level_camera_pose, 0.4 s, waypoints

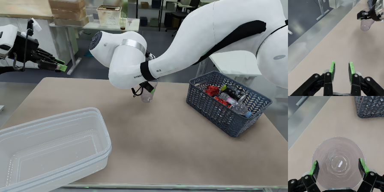R 45 449 636, 55 75 38, 57 -1 -82, 87. L -310 333 584, 68 60 43, 54 0 -84, 34. Camera 552, 4 62 78, 100 -6 0
R511612409555575538557499418087 L423583396568560543554500416034

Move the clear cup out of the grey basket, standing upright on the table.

R510617409555575538557500418088
